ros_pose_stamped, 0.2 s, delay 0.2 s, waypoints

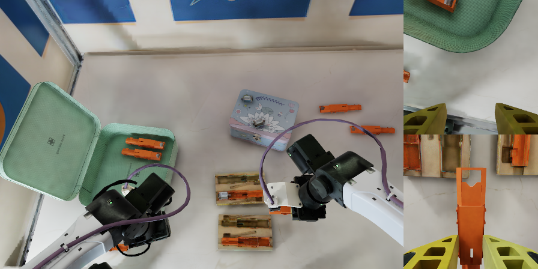R 208 -135 80, -3 22 -97, 100 6 -2, 18. L 135 207 85, 5 -1 -100, 31 -95 3, 40. Camera 11 7 856, 45 11 -89, 5 -99 -10
right_pose: {position: {x: 0.2080, y: -0.1352, z: 0.0798}, orientation: {x: -0.681, y: -0.723, z: -0.069, w: 0.089}}
right_gripper: {position: 0.0180}
left_pose: {position: {x: 0.1350, y: 0.2073, z: 0.0853}, orientation: {x: 0.987, y: 0.157, z: 0.024, w: 0.010}}
left_gripper: {position: 0.0399}

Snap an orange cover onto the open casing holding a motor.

right_pose: {position: {x: 0.2518, y: -0.0226, z: 0.0798}, orientation: {x: -0.684, y: -0.723, z: -0.070, w: 0.075}}
right_gripper: {position: 0.0027}
left_pose: {position: {x: 0.1300, y: 0.2972, z: 0.0853}, orientation: {x: 0.850, y: 0.527, z: -0.001, w: -0.007}}
left_gripper: {position: 0.0408}
